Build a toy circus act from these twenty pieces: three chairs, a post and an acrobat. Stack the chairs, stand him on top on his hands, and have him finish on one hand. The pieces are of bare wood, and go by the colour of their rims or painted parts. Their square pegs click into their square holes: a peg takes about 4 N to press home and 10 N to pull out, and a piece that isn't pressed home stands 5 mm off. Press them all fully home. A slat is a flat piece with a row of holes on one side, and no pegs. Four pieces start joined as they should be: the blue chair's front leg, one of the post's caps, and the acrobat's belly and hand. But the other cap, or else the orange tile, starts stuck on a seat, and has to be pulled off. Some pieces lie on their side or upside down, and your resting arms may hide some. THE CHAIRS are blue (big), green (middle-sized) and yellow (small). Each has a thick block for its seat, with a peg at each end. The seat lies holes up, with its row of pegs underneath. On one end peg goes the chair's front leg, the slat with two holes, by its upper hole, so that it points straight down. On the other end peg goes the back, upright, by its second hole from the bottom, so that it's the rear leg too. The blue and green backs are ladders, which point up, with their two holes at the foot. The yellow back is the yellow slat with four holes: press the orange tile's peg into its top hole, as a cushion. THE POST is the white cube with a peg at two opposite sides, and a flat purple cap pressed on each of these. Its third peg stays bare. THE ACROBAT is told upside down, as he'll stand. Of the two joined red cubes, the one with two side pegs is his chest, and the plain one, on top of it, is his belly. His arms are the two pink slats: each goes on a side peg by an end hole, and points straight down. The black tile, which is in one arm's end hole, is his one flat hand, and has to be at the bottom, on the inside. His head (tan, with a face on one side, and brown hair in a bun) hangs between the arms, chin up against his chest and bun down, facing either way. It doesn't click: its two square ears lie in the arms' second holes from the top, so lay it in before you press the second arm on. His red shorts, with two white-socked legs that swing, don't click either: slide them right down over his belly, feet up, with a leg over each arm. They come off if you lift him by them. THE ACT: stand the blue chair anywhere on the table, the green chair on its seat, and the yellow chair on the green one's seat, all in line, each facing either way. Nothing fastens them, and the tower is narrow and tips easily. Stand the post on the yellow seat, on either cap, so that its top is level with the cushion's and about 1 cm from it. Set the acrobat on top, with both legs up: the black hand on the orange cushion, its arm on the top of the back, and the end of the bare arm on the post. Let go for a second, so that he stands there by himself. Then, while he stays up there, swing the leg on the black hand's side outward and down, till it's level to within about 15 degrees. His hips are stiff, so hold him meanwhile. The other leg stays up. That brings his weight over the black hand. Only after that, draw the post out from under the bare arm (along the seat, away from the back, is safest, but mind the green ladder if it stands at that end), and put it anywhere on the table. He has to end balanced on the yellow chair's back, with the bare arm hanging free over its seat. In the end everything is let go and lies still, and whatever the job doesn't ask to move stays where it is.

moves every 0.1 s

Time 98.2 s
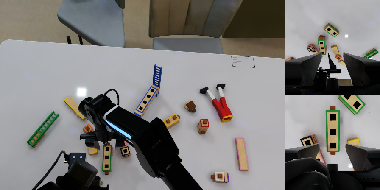C559 R469741335500598482400500501058 L456711298500593538400500500047

R500510499
R500512499
R500510499
R500507499
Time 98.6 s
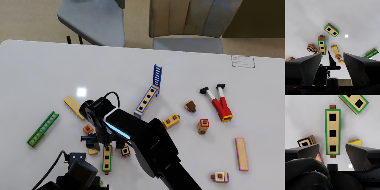C559 R469745334500598482400500501058 L456711298500592538400500500047

R500506499
R500507499
R500509499
R500507499
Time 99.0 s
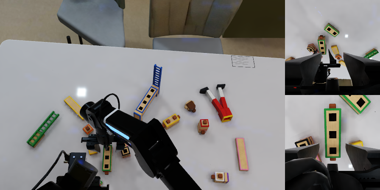C559 R469748334500598482400500501058 L456711298500592538400500500047

R500504499500499499460
R500501500500499500460
R500500499500500500460
R500499499499500500469
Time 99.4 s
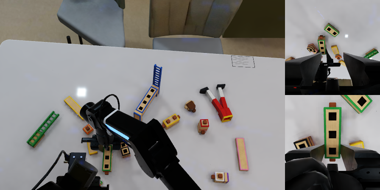C559 R469748335500598483400500501031 L456711298500592538400500500047

R500500499499500500469
R500500498499500500469
hold
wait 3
R500491499 L500500499500500500508
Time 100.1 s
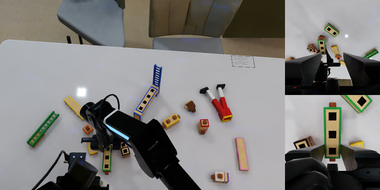C559 R469748334501598482400501501031 L456711298500592538400500500049

R500482499 L500500500500500500508
R502468500504496509490
R501458504509493520490
R497462511514490529490
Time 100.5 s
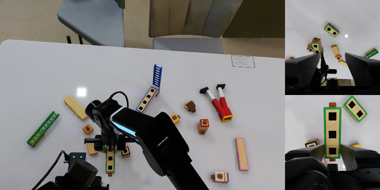C559 R472738331489598484401488495031 L456711298500592538400500500054

R495473514518488532490
R497480512520487530490
R495479511523486530490
R494475514526485529490 L501499503497498498500
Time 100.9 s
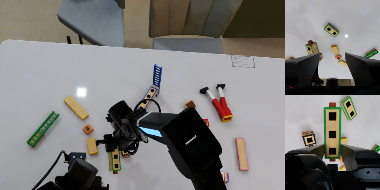C559 R475732332457590498413458476031 L456711298500593538400500500054

R494474515528485527490 L501498507494496497500
R495473514530485525490 L504495514487492492500
R495473513531485524490 L505494519480488488500
R496471513533485522490 L507493522477485485500
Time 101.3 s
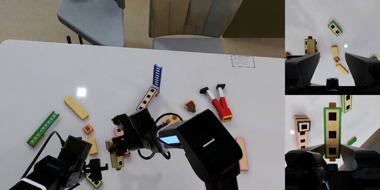C559 R477727333432572512434447447031 L456708306507597523402511484054

R497470513534486521490 L507494520476484484500
R497469511535486519490 L507493518475482483500
R498469510537487518490 L507493517475481483500
R499470509538487516490 L508492516476480483500
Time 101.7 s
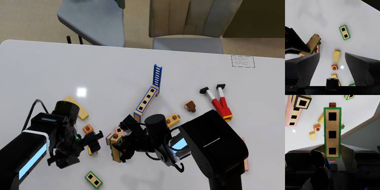C559 R478720334416549523455460421031 L458705317525597500413523456054

R500471508538488514490 L508492516477480482500
R501471507538489513490 L509491516477479482500
R502471505539489512490 L509491516477478482500
R502474503535491509490 L509490516478478482500
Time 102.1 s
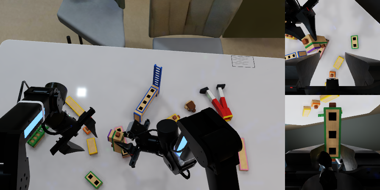C559 R479715336408528527468486406031 L460702326546588489432527432054

R501476502530492507490 L508490517478478481500
R500481501522495505490 L510490517478477481500
R500486501516496504490 L511491518479477480500
R500490501510498503490 L514495514482480483500
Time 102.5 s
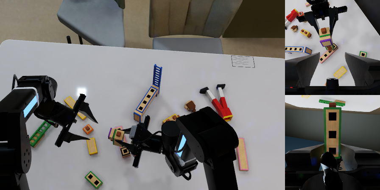C559 R480710336405514526475510404031 L462699336571570488464520409054

R500491500506499502490 L516499510485483485500
R499492500504499502490 L517504504490491491500
R499492501503499502490 L516507499495496495500
R499492501504499502490 L511506495497499498500
